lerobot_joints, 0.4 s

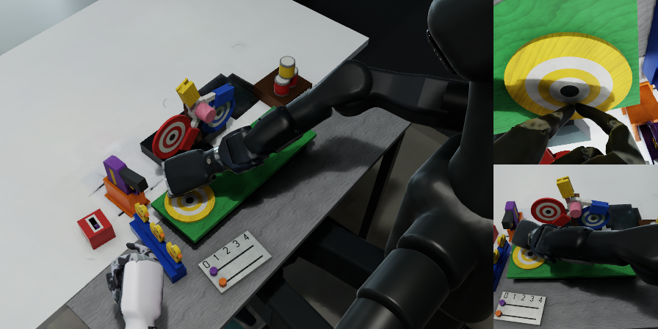R joints -89 3 102 41 -13 13 10, 517 178 62, 43 -13 -89, 35 94 3, 0, tips 12 106 164, 14 128 181, -2 93 119, -22 96 123, -41 100 123. L joints 1 71 -8 0 85 4 54, 407 408 195, 88 -7 -47, 15 -90 41, 50, tips 30 97 167, 32 168 174, 30 105 106, 50 108 102, 68 113 99. Camera -67 579 1036, 43 -45 -78, -72 -70 0
{"right_j1.pos": -89.1, "right_j2.pos": 3.3, "right_j3.pos": 102.4, "right_j4.pos": 40.8, "right_j5.pos": -12.7, "right_j6.pos": 12.8, "right_j7.pos": 9.5, "right_grip.pos": 0, "right_thumb_x.pos": 11.7, "right_thumb_y.pos": 105.9, "right_thumb_z.pos": 164.1, "right_index_x.pos": 13.6, "right_index_y.pos": 128.2, "right_index_z.pos": 181.0, "right_middle_x.pos": -2.2, "right_middle_y.pos": 92.7, "right_middle_z.pos": 118.5, "right_ring_x.pos": -21.6, "right_ring_y.pos": 96.4, "right_ring_z.pos": 123.4, "right_little_x.pos": -40.7, "right_little_y.pos": 99.8, "right_little_z.pos": 122.6, "left_j1.pos": 1.0, "left_j2.pos": 70.8, "left_j3.pos": -8.1, "left_j4.pos": 0.3, "left_j5.pos": 85.3, "left_j6.pos": 3.8, "left_j7.pos": 54.2, "left_grip.pos": 52, "left_thumb_x.pos": 29.8, "left_thumb_y.pos": 97.2, "left_thumb_z.pos": 166.5, "left_index_x.pos": 32.3, "left_index_y.pos": 168.2, "left_index_z.pos": 174.1, "left_middle_x.pos": 30.4, "left_middle_y.pos": 105.4, "left_middle_z.pos": 105.7, "left_ring_x.pos": 50.5, "left_ring_y.pos": 107.9, "left_ring_z.pos": 102.3, "left_little_x.pos": 67.5, "left_little_y.pos": 113.4, "left_little_z.pos": 99.3}

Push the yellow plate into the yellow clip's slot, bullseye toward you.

{"right_j1.pos": -88.9, "right_j2.pos": 1.4, "right_j3.pos": 102.6, "right_j4.pos": 30.8, "right_j5.pos": -12.6, "right_j6.pos": 19.1, "right_j7.pos": 11.4, "right_grip.pos": 0, "right_thumb_x.pos": 11.8, "right_thumb_y.pos": 105.8, "right_thumb_z.pos": 164.2, "right_index_x.pos": 13.6, "right_index_y.pos": 128.0, "right_index_z.pos": 180.9, "right_middle_x.pos": -2.2, "right_middle_y.pos": 92.7, "right_middle_z.pos": 118.5, "right_ring_x.pos": -21.6, "right_ring_y.pos": 96.4, "right_ring_z.pos": 123.4, "right_little_x.pos": -40.7, "right_little_y.pos": 99.8, "right_little_z.pos": 122.6, "left_j1.pos": 1.0, "left_j2.pos": 70.8, "left_j3.pos": -8.1, "left_j4.pos": 0.3, "left_j5.pos": 85.3, "left_j6.pos": 3.8, "left_j7.pos": 54.2, "left_grip.pos": 58, "left_thumb_x.pos": 29.7, "left_thumb_y.pos": 97.5, "left_thumb_z.pos": 166.5, "left_index_x.pos": 32.3, "left_index_y.pos": 167.9, "left_index_z.pos": 174.1, "left_middle_x.pos": 30.4, "left_middle_y.pos": 105.4, "left_middle_z.pos": 105.7, "left_ring_x.pos": 50.5, "left_ring_y.pos": 107.9, "left_ring_z.pos": 102.3, "left_little_x.pos": 67.5, "left_little_y.pos": 113.4, "left_little_z.pos": 99.3}
